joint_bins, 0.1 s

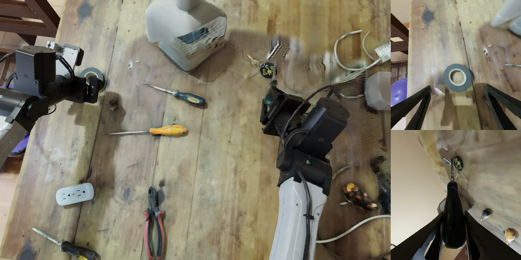R joints -18 134 114 -19 -28 94, 621 -346 149, 79 24 -56, -61 25 -75, 35. L joints -7 148 133 -39 0 0, 634 153 71, 58 -7 -81, -12 -99 0, 97. Camera 385 -163 744, 21 -1 -98, 11 -99 4

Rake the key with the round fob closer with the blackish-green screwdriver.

128 128 127 128 128 128 0 128 128 128 128 128 128 253
